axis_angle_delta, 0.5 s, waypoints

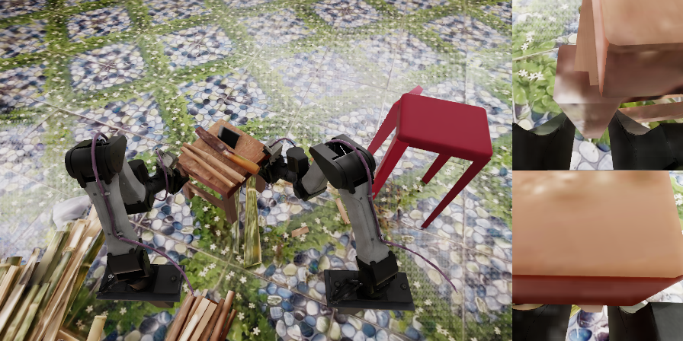R 415 -6 224, 56 77 -31, 80 -60 -2, 30. L 374 276 226, 76 -56 -34, -60 -80 -2, 30. Camera -198 -22 1093, 57 3 -82, 4 -100 -1

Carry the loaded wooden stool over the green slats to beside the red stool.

right position: -0.3 -11.3 6.9; rotation: 0.24 -0.97 -0.01 10.3; gripper: 0.0
left position: 3.0 -13.9 3.7; rotation: -0.34 -0.55 -0.76 9.9; gripper: 0.0
